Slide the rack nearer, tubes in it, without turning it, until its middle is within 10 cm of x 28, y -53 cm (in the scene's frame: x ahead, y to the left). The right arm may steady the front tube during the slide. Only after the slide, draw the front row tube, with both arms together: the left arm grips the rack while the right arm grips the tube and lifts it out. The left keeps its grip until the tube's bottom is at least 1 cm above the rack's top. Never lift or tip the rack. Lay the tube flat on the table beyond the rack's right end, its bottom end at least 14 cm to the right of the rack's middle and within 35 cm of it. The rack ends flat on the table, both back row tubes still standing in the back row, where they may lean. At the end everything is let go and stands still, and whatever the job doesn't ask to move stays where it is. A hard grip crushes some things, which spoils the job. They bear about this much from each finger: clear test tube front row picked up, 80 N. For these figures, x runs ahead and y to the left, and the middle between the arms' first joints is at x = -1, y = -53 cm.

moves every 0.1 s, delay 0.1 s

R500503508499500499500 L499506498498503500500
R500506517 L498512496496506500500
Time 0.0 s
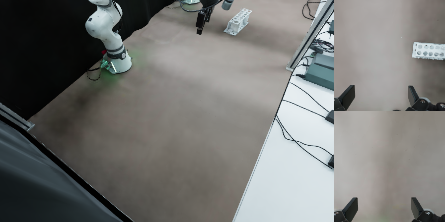C557 R530620429491599510456505411088e428554474 L662604633499600509440506421088e565551695

R500511530498501497500 L496523492493512500500
R499514540497502496500 L492531490490517500500
R496515548496502494500 L488537490488521500500
R492514551496503494500 L485539492486522499500
R489514550495503494500 L483540494485523499500
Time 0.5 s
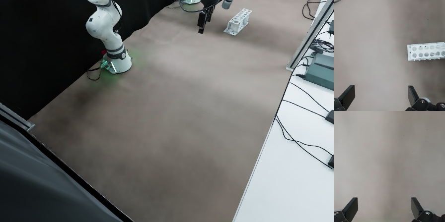C557 R533625439494600508456504410088e425553477 L663614628499600500427500432088e564551696

R488514548495503494500 L481540494485524499500
R489514546495503494500 L481539494485524498500
R489515545495503494500 L482539493485524498500
R490515544495502494500 L482539492485524498500
R490515543494502494500 L483539491485524498500
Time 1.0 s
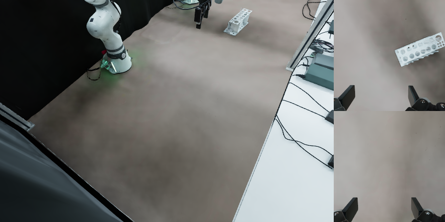C557 R533632460502600504454504411088e415551484 L659633622496598481409488461088e560550699

R491515543494503494500 L483538489485524498500
R491515542494503494500 L484538488485524498500
R491514541493503494500 L485538486485524498500
R491514540493502494500 L488540484485523498500
R492513539493502494464 L490542483485523499500
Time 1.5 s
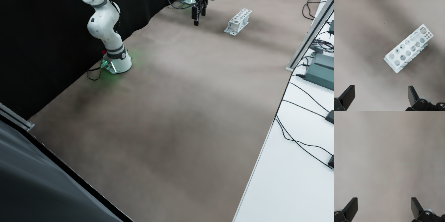C557 R533638476507600500452504412088e410550487 L654647619489594467402485490088e561550699

R492513539494502494464 L492543482486524499500
R493513538494503494465 L493544482486524499500
R493513538494503494482 L494544481486524498500
R494513538493503494500 L494544481485523498500
R494512539493502494500 L494543481485523498500
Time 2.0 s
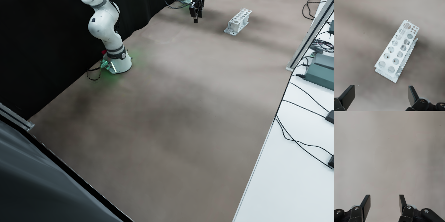C557 R532644493513599496451502413052e407550490 L649664613477587457404486523088e570553694

R495512537494502493500 L496541482485523498500
R496510533494502494500 L498536482487521499500
R496508524495502495500 L501527484489517499500
R497506517496502496500 L502520485490514500500
R499504513496502496500 L502515486490512500500
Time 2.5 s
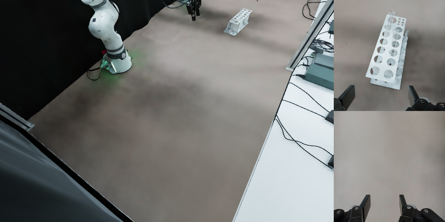C557 R531650508518598490450501414052e407550493 L646680609466581452413492549088e581558688

R500504510497502496500 L501511487491511501500
R501503509497501496500 L501508489492509501500
R501503507497501497500 L501505490493507501500
R501502504498501498500 L501504491493506501500
R501501501 L501504491493506501500
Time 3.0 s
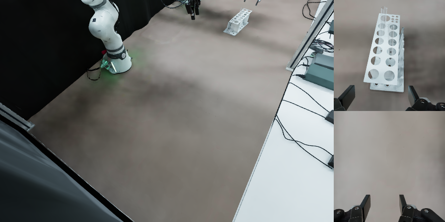C557 R531651512520597489449500414052e406550494 L645686607460578452420496560088e588562685

R502501500 L501504491493506501500
R502501499 L501504491493505501500
R502501499 L501503492494504501500
L502500493495503501500
L502497494496502501500
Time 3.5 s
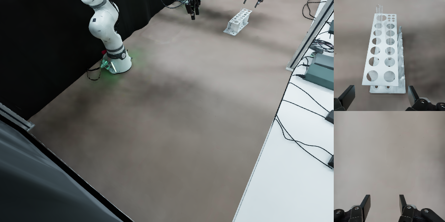C557 R531651512521597488448500414052e407550494 L644689606457576451423498564088e590564684

L502495494496501500500
L502495495496501500500
L502495495496501500500
L501496497497501501500
L501498498
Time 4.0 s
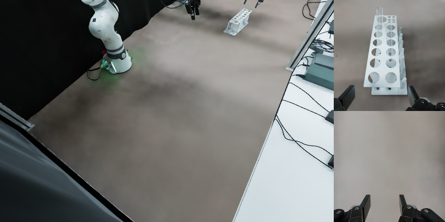C557 R531651513521597487448500414052e407550494 L645688605457575450424500565088e591564684

hold
hold
hold
hold
hold
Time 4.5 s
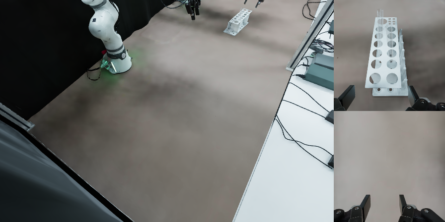C557 R531651512521597487448500414052e407550494 L645688604456574449424500566088e592565684

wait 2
L497502497
L494505494
L492509492
L491512491
L492514492
L493515492
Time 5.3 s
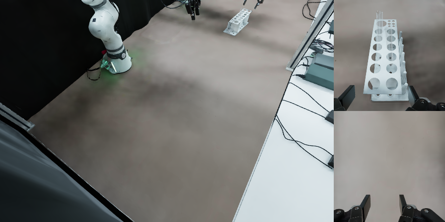C557 R531651512521597487448500415052e407550494 L643689602455573449425499566088e593566684

L493516493
L493516493501499498500
L493516493501499497500
L492515494502499497500
L493512496502499497500
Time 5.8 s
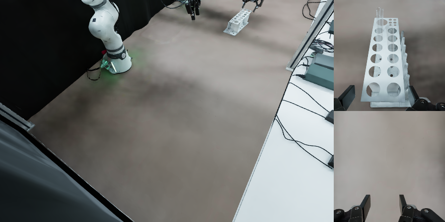C557 R531651512521597487448500415052e407550494 L641694599455573448424499566088e594567682

L494508499502499498500
L496506501
L497504503
L497504503
L497504503
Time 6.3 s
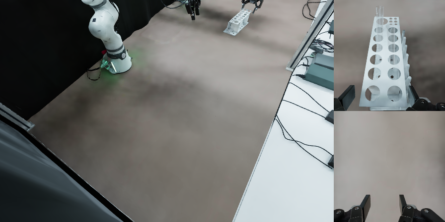C557 R531651512521597487448500415052e407550494 L640695598455573448424499565088e595568681

L497503503502500498460
L497501502501500498460
L498499502501500499460
L499498502500500499460
L500498503500500499460
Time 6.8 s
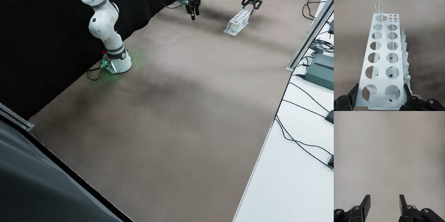C557 R531651512521597487448500415052e407550494 L640697598456574449424500565072e594568681

L500498503500500499460
L500498503
L500498502
L500498501
L500498500
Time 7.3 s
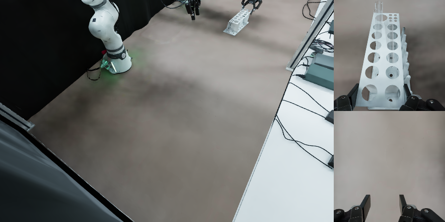C557 R531651512521597487448500415052e407550494 L639697599457574449424500565072e593567681

L500501499
L500503499
L493503496
L487503494
L476503490
L466503486
L458503484
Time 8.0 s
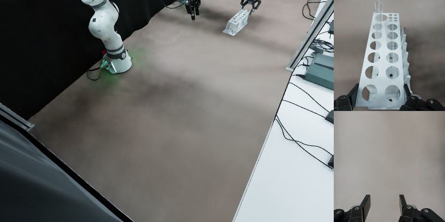C557 R531651512521597487448500415052e407550494 L637697597457574449424501565072e592566680

L454503484
L453503484
L454503485
L454503486
L455503486
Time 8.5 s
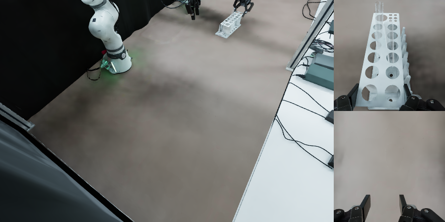C557 R531651512521597487448500415052e407550494 L621697591457574449424501565072e586563679

R499504508498500497500 L455503485
R499507517496501495500 L455503485
R498513529493503491500 L455503484
R496518539492505488500 L455503485
R497516531495504491500 L467502489
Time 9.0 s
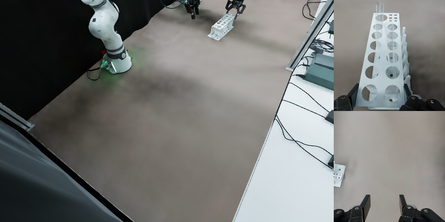C557 R531652517527594481448498415052e406550495 L605697585457574449424501565072e580561678

R498518533495504491500 L467502489
R502519533494505490500 L466502488
R504516527496505492500 L472502489
R503520535497504492500 L467502488
R504521538496505491500 L464502486
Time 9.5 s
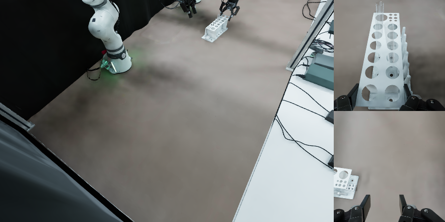C557 R529657529539587470445496417052e408551498 L594697581457575449424501565072e576559677

R506517531497504492500 L470502489
R505518536497505492500 L466502487
R506518539496506491500 L464502486
R506515533497505493500 L470502488
R505519540496505493500 L466502487
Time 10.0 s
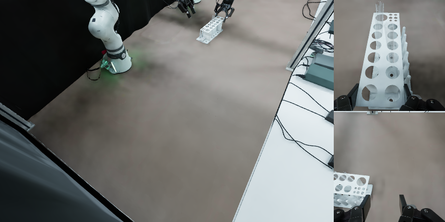C557 R528663541551577461442497419052e418552499 L582697576458575449424501564072e573559675

R505520543495506492500 L463502486
R505518536497505493500 L469502488
R503522542497505493500 L466502487
R504523541496505492500 L465502486
R504521535496505493500 L469502487
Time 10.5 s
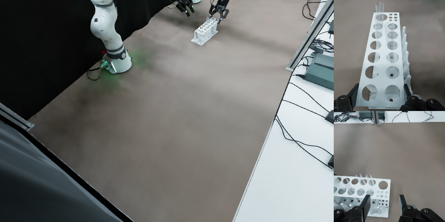C557 R529666551557568455439498420052e431556500 L573697573458575449424501564072e570559674

R506526532496505494500 L470502487
R509528524497505494500 L472502487
R511528519497505494500 L475502487
R510527516497505495500 L477502487
R507522512498504497500 L482502489
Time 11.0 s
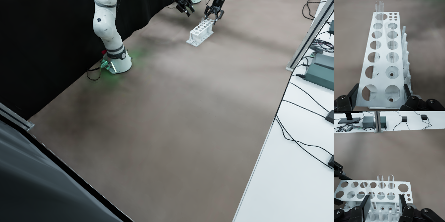C557 R530671560562559449437500422052e443563506 L564697571458575449424501565072e568559672

R507519507499503499500 L485502489
R507516502 L487502489
R508514498 L487502488
R507514497 L486502487
R506516498 L485502487
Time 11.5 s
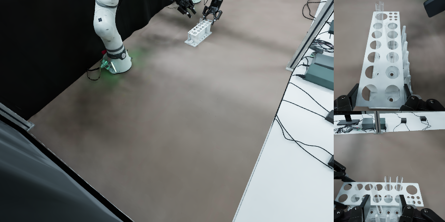C557 R533674561562558447436500423052e448567508 L561697570459576449424502565072e567559672

R506518499 L485502487
R504517501 L487502487499500503490
R503516502 L489502487499500503490
R501515504 L491502488499501503490
R501514504 L492502488499501503490
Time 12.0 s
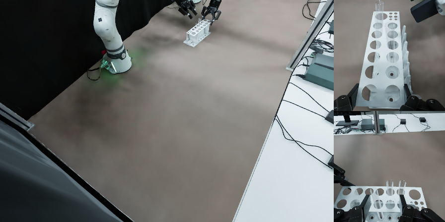C557 R534675559562557447435499424052e449567508 L559697570459576449424502565072e566559672

R501514504 L492502488499501503490
R501514504 L492502488499501503490
R501513504 L493502488499500503490
R501509504 L496502489
R500505503 L499502491
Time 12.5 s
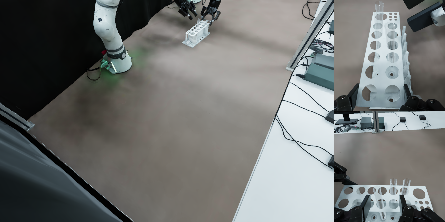C557 R535678560562558447435500424052e450568508 L557697569457575450424501565072e566559671

L501502495
R500497500 L502502498
R499496499 L502502501
R499496498 L503502502
R499496497 L503502503
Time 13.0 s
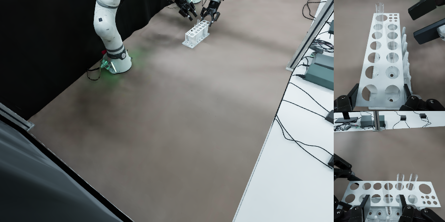C557 R535679561561558447435500424052e451570509 L557697566457574449424501565072e567560670

R499496497 L503502503
R499496497 L503502503
R499497498 L503502503
R499497498 L503502503
R499497498 L502502503
R499498499 L502502503
R498499499 L502502503
R498500499 L502502503
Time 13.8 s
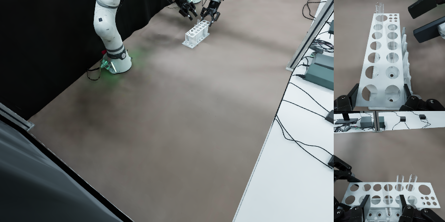C557 R535679560562558447435500424052e451569509 L557697566457574449424500565072e568560670

R498500499 L502502503
R498500499 L502502503
L502502503
L502502503
L502502503
L502502503
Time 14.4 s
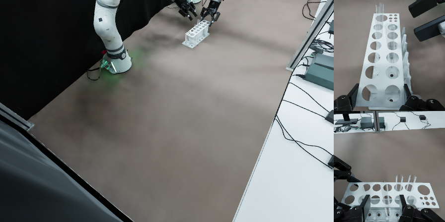C557 R535678560562558447435500424052e451569509 L557697566457574449424500565072e568560670

L502502503
R503504497 L502502503
R506507494 L502502503
R509510492500501500500 L502502503
R512512491 L502502503
R514514493 L502502503
R515516495 L502502503
R515519496 L502502503
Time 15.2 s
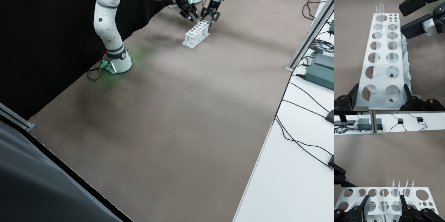C557 R537679556561556444433499425052e451569509 L557697566457574449424500565072e568560670

R515521496 L502502503
R515522497 L502502503
R515522497 L502502503
R512519500 L502502503
R510516502 L502502503
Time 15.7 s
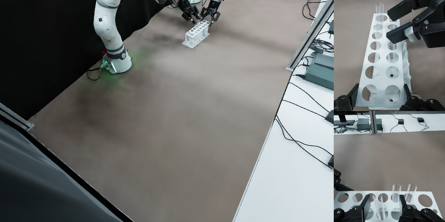C557 R540682553561556444434498425052e453571508 L557697566457574449424500565072e568560670

R508513505503500501500 L502502503
R507511506503500500500 L502502503
R507511506503500500500 L502502503
R507511506503500500500 L502502503
R507511506503500501460 L502502503
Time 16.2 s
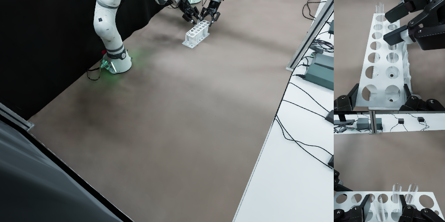C557 R541683552562556444434498425052e454571508 L557697566457574449424500565072e568560670

R505509504502500501460 L502502503
R504505503501500501460 L502502503
R501501502501500500466 L502502503
R499498501500500500482 L502502503
R498498501500500500485 L502502503
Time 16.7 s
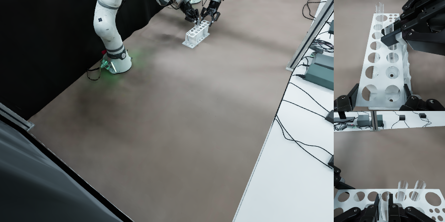C557 R543686554561558446434500425015e456573508 L557697566457574449424500565072e568560670

R498498500500500500485 L502502503
R498499499500500500485 L502502503
R498499499 L502502503
R498499499 L502502503
R498499499 L502502503
R498499499 L502502503
R498490499 L502502503
R498482499 L502502503
R498467498 L502502503
R499454497 L501502503
R498443496 L500502503
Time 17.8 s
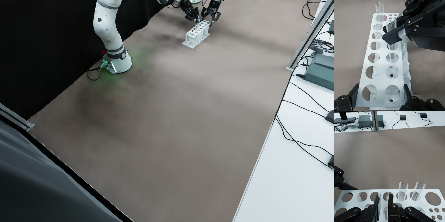C557 R543683554562558446434501425015e455572507 L557697566457574448424500565072e568560670

R496438496 L499502503
R495437496 L499502503
R494439496 L499502503
R494444496 L499502503
R494449495 L499502503
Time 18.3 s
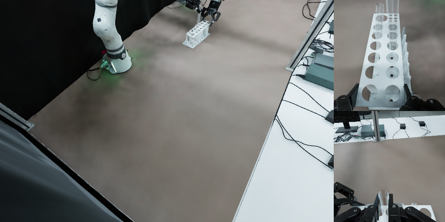C557 R544661555563557446434501425016e445564505 L557697566457574448424500565072e568560670

R494466495 L499502503
R495480495 L499502503
R495492496500501503490 L499502503
R495499496500501504490 L499502503
R495500496500501504490 L499502503
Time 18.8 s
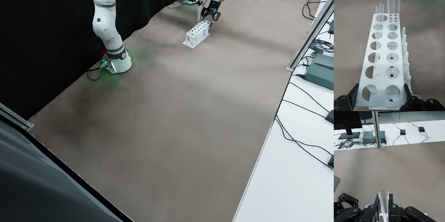C557 R544652554563556446434502425016e439560504 L557697566457574448424500565072e568560670

R495499496500501504490 L499502503
R497498497 L499502503
R498496498 L499502503
R499495499 L499502503
R500496500 L499502503
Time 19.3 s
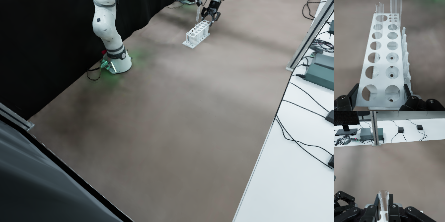C557 R542653553561558445433499425016e439560503 L557697566457574448424500565072e568560670

L499502503
L499502503
R501502500 L499502503
R500502500 L499502503
L499502503
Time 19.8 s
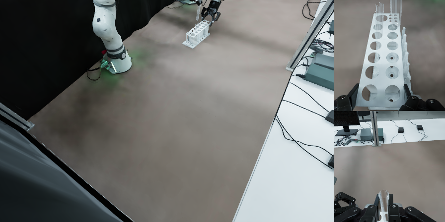C557 R543652553561558446434500425016e438560503 L557697566457574448424500565072e568560670

L499502503
L499502503
L499502503
L499502503
L499502503
L499502503
L499502503
L499502503
L499502503
R496501496502500502490 L499500501500500500517
R490502492504500504490 L500498500500500500517
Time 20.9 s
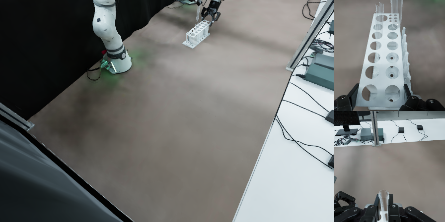C557 R542652554561558446434499425015e437559503 L557697566457574448424500565072e568560670

R481502483508500509490 L500498500500500500517
R473500474511500512490 L500498500500500500513
R468496467513499514490 L504490503
R464494463513499514490 L508482506
R461494462512499513490 L514471514
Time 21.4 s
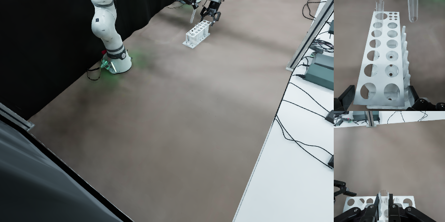C557 R535656549549575455433499426015e429555500 L558698567457574449423499564088e568560670

R461496462512499512490 L518460521
R470497471508499508490 L515461523
R473501471508499508490 L515457531
R473506472510499511490 L514456536
R479507477509499510490 L510462533503501499500
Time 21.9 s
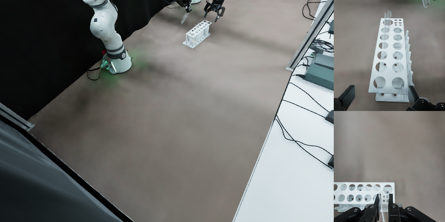C557 R522656539535588468433500426015e409551498 L564690569456572446423501564088e566557676

R482513474510499511490 L509464532503500499500
R481520473512499514490 L508468531503500499500
R485517481510499511490 L504475526503500499500
R489523480510499511490 L501482521503500499500
R492528481511499512490 L498487517503500499500
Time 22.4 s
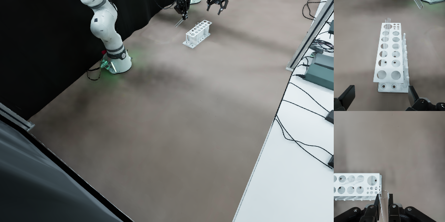C557 R516662529519597482433500426015e404550496 L569681575456572446423502564088e559552685

R493528484510498511490 L496490515504501499500
R496534483511498512490 L496490513504501499500
R499540484512498514490 L497490512503500499500
R500541486511498514490 L498489510
R502544484512499515490 L499490508
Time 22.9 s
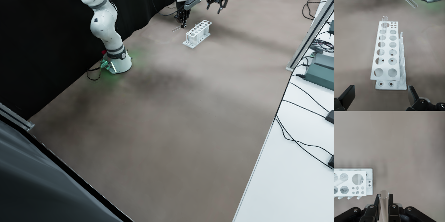C557 R513671520505600496433501426015e409550493 L568680578456573448424500565088e557552687

R504545483512499515490 L500492504
R506541485512499514490 L500495501
R507541484512499515490 L499498499
R506542484513498516490 L499501497
R504539485513498516490 L499503497
